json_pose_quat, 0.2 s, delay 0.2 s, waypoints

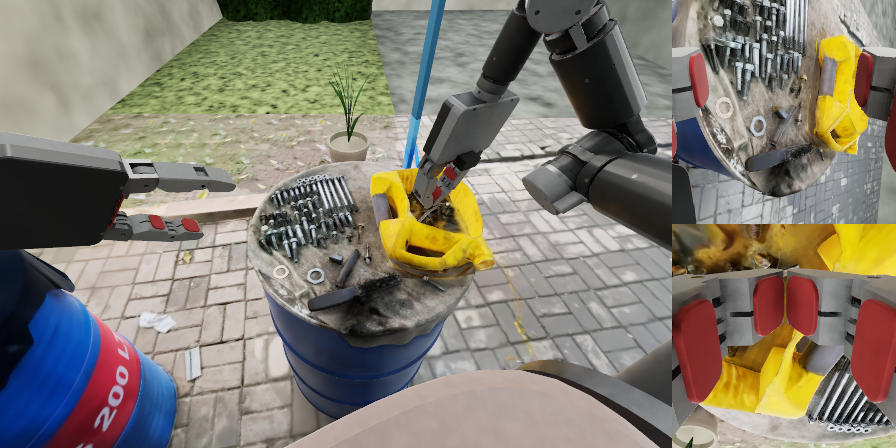R 451 -429 111, 15 8 -99, -6 100 7, 9. L 515 21 217, 30 -74 -61, -11 -66 74, 106. Base. Head -24 47. Camera 72 -33 572, 63 -27 -72, -41 -91 -1
{"right": {"position": [0.451, -0.429, 0.111], "rotation": [0.077, -0.029, 0.996, 0.037], "gripper": 0.009}, "left": {"position": [0.515, 0.021, 0.217], "rotation": [0.413, 0.896, 0.013, 0.162], "gripper": 0.106}, "base": [0.000, 0.000, 0.000], "head": [-0.419, 0.819]}

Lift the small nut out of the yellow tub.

{"right": {"position": [0.446, -0.443, 0.110], "rotation": [0.075, -0.043, 0.996, 0.034]}, "left": {"rotation": [0.415, 0.895, 0.014, 0.161]}, "base": [0.000, 0.000, -0.004], "head": [-0.413, 0.819]}
